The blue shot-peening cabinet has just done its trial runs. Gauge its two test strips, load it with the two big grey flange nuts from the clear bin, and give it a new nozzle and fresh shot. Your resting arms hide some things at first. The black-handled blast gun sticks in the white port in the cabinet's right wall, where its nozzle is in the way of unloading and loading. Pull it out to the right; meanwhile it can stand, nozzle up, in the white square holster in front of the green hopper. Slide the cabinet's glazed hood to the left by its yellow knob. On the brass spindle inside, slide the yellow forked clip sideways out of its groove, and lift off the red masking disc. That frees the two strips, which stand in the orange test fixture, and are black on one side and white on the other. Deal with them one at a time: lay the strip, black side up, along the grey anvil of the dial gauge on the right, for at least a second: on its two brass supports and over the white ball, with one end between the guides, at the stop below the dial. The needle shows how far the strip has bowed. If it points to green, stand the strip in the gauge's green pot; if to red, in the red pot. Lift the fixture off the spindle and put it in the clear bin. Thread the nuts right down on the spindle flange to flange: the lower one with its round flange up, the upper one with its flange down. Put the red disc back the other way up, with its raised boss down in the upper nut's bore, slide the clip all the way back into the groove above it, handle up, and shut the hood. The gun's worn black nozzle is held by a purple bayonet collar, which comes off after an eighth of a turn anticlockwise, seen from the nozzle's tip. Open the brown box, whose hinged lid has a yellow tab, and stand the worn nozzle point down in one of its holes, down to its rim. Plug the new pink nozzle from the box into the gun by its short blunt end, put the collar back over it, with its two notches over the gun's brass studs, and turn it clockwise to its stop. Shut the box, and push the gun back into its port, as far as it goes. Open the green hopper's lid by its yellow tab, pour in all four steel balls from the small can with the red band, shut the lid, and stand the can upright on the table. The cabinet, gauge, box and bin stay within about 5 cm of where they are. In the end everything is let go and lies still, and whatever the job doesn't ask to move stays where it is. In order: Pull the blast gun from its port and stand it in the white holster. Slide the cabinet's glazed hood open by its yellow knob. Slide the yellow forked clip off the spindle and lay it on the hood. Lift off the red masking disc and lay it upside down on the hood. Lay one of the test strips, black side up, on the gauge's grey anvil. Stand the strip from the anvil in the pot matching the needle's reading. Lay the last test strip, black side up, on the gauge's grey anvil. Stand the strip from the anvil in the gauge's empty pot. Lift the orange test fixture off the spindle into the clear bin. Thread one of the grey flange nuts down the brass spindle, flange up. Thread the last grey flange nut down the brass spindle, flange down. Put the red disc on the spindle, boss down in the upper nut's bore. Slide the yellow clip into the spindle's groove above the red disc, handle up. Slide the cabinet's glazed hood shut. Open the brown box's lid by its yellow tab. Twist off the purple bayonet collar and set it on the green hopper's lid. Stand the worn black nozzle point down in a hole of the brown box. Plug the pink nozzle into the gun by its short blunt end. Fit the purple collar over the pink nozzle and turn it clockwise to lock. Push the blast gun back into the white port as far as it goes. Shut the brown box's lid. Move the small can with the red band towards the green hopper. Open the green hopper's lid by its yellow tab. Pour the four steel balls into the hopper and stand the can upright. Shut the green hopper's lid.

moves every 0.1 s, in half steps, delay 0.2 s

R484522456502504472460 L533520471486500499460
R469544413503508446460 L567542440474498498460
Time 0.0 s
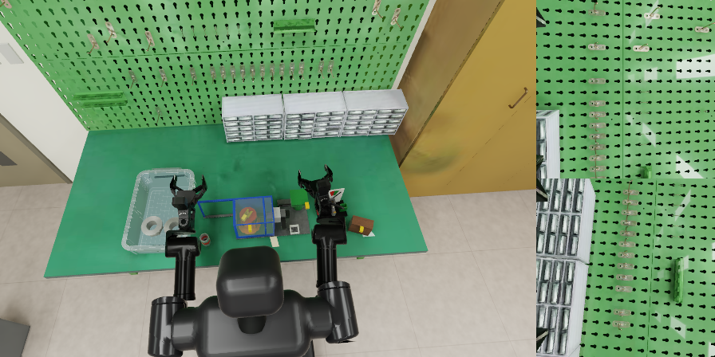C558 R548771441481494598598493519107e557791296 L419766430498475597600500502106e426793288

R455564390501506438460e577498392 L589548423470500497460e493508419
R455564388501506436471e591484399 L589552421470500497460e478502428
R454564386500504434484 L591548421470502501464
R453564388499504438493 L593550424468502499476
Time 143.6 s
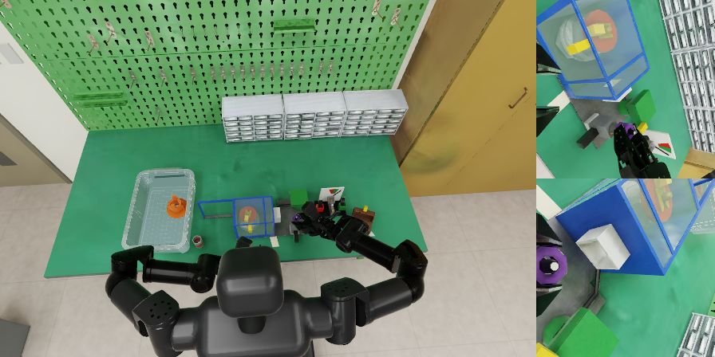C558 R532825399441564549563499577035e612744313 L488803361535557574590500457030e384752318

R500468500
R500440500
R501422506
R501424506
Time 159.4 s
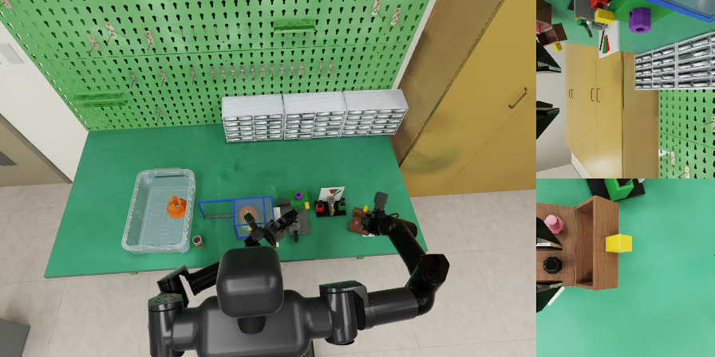C558 R617832398514591539595498469029e617740305 L530798395575500566500400500034e418784308

R466504499
hold
hold
R504512504
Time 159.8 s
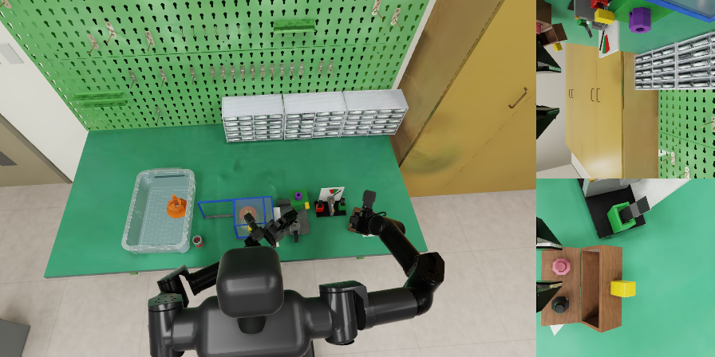C558 R606832399513591540596500471029e616742305 L530798395575500566500400500034e418784308

R505520508
R501522508502500502500
R499516508
R501514506
R499516506
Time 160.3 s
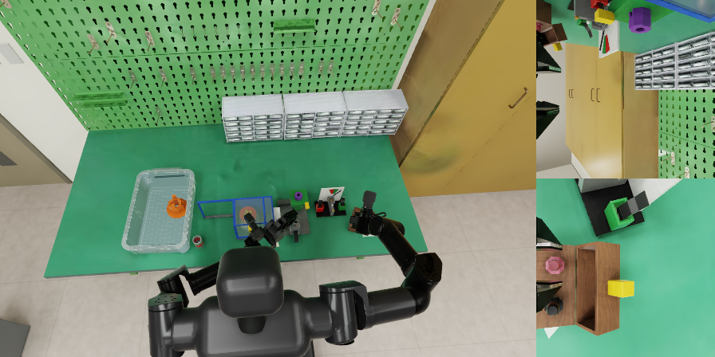C558 R607836401512590541596501471029e615744306 L530798395575500566500400500034e418784308

R499514508
R499514506
R500508504
R498504502500498500470
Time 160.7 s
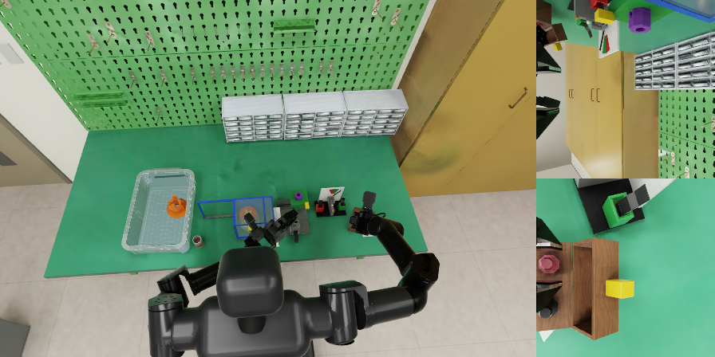C558 R608838402512590541596500470029e614745307 L530798395575500566500400500034e418784308

R498502502500498500470
R498502500500500500482
R498500500500500500489
R498500500500500500489
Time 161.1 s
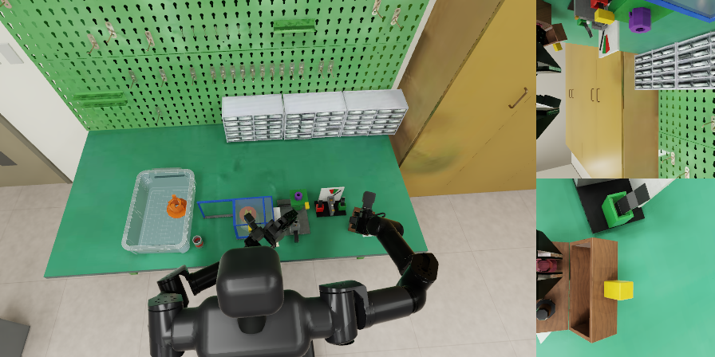C558 R608839402512590541596500471012e614746307 L530798395575500566500400500034e418784308

R498500500500500500489
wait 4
R500488500
R500476500
R502456502
R502440502
R504432504
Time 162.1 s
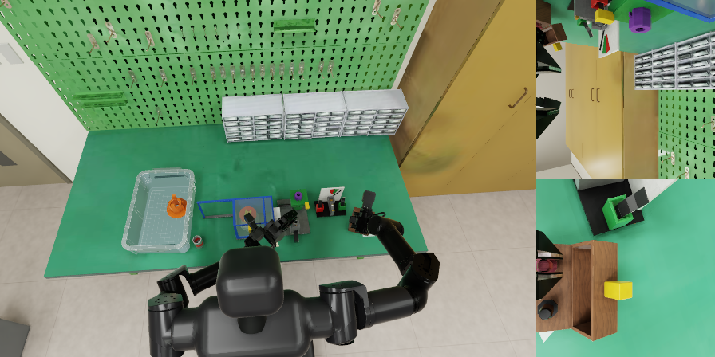C558 R607835401512591540596500471012e615744307 L530798395575500566500400500034e418784308

R504432504
R474430496508500521490
R443426489516502544490
R426444474521502560490
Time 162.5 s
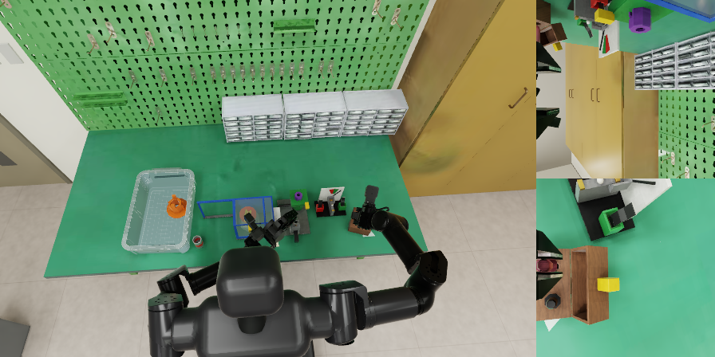C558 R603822402505590543595509471012e618735304 L530798395575500566500400500034e418784308

R411462462522502570490
R410474452520502570490
R406478452520502570490
R404476454522502572490
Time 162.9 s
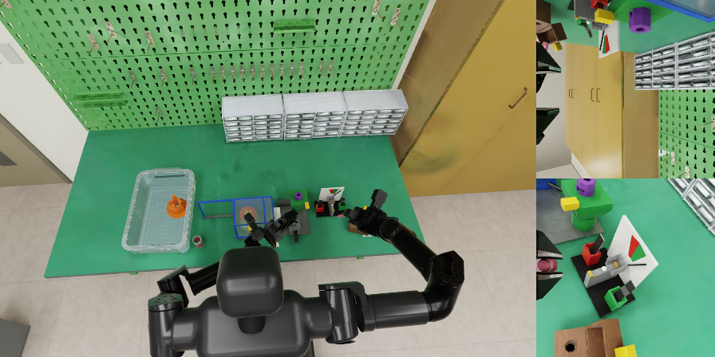C558 R583810398462571560576560477012e622722297 L530798395575500566500400500034e418784308

R401474455522502574490
R401474459522502574490
R395474463522502576490
R402484476515502558490
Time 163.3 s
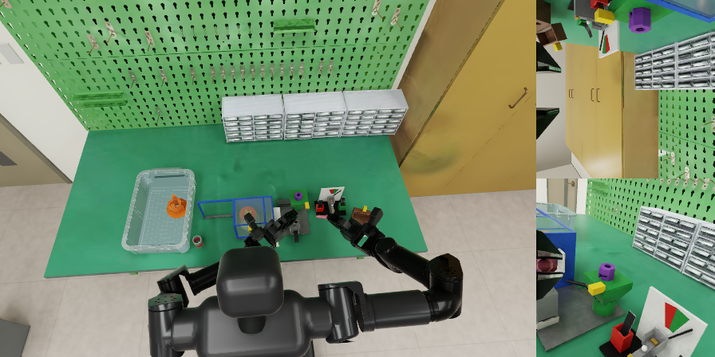C558 R562802391434528570531595491012e622724295 L530798395575500566500400500034e418784308

R410492492511502539490
R423490509506500521490
R430496518501500506490
R462492517
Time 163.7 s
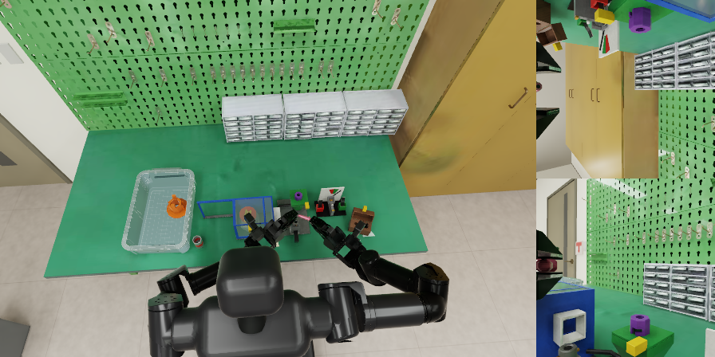C558 R543800388430502572501600499012e620737295 L530798395575500566500400500034e418784308

R485490507e494516496
R500496504e499508494
hold
hold
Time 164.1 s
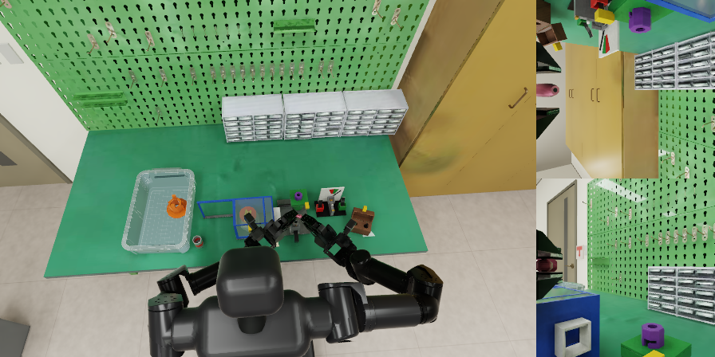C558 R538798390431500572500600500012e618743295 L530798395575500566500400500034e418784308

hold
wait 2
L500500500500500502500
L500502498502502504500
L500500498502502502466
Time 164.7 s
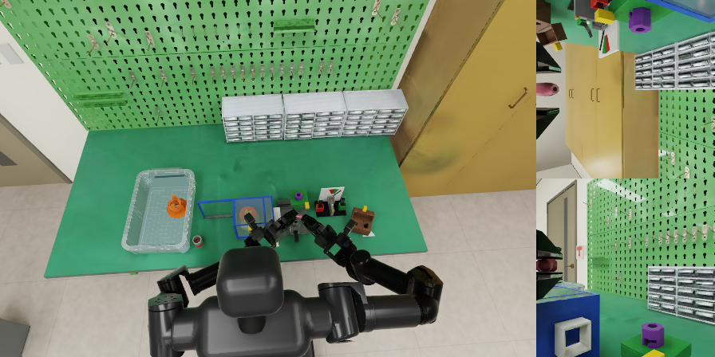C558 R538798390431500572501600500012e618743295 L530798395575501566501400500034e418784308

L500500498500502502466
L500500500500500502478
L500500500500500500488
L500500500500500500488
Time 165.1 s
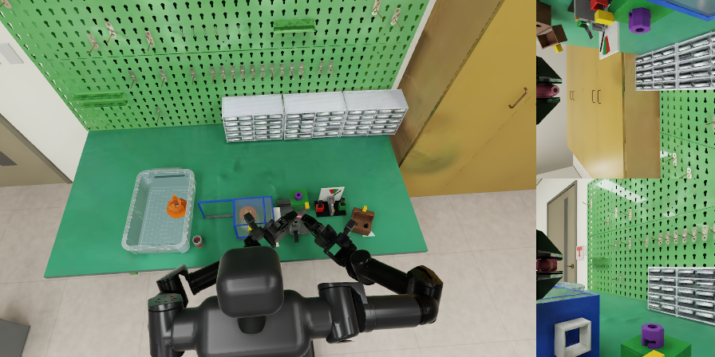C558 R538798390431500572500600500012e618743295 L530798394575501566502400500012e418784309

L500500500500500500488
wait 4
R502500500500500500540
R502500500500500500540
R500500500500500500538
R500498500500500502518
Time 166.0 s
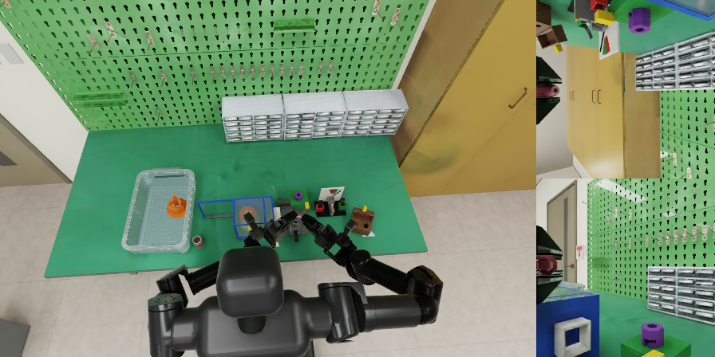C558 R538799390431501572501600500038e618743295 L530798394575501566502400500012e418784309

R500498500500500502506
hold
hold
hold
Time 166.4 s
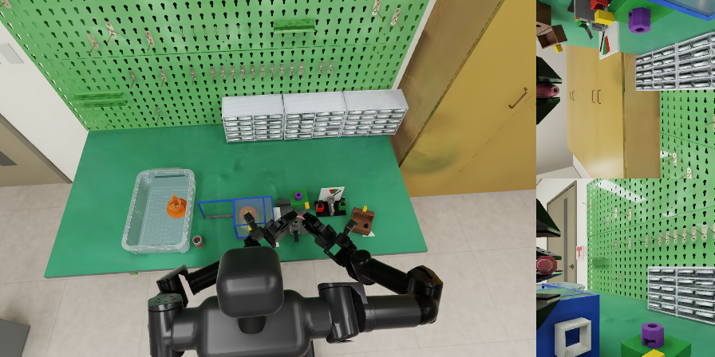C558 R538798390431500572500600500055e619741295 L530798394575501566502400500012e418784309

R533504471505496492500
R565508441509494485500
R555528469522486458500 L504510504516506529490
R526542506534476437500 L507518509533510557490
R517536534542474433500 L505516514539512566490
R517530540546476434500 L505518512539512566490
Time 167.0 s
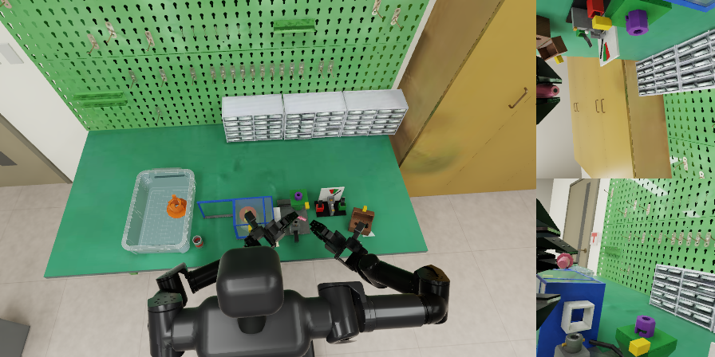C558 R547804384424510564526595517055e620736295 L531800395576510564522403488012e417781313

R515528539546476434500 L505516512539512566490
R513530537544476433500 L505518512538512568490
R515530537544474435500 L507516513538514568490
R513530535544474435500 L509514513539514566490
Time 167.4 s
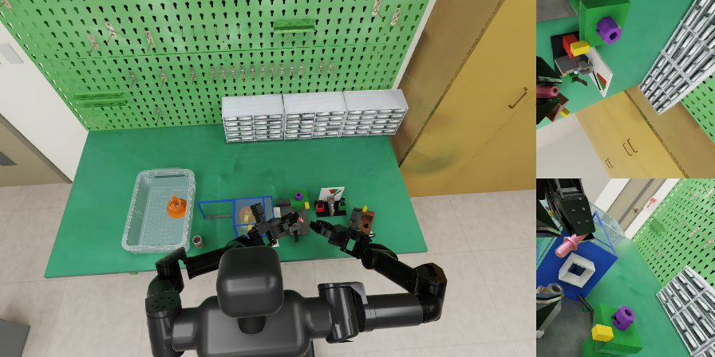C558 R551812391422531555561560552055e619739297 L531805397571530563563432461012e416772324

R508514525525486462500 L509512513539514566490
R499498510507496493500 L509514513538514568490
L507518511530510551490
L505522508521508534490
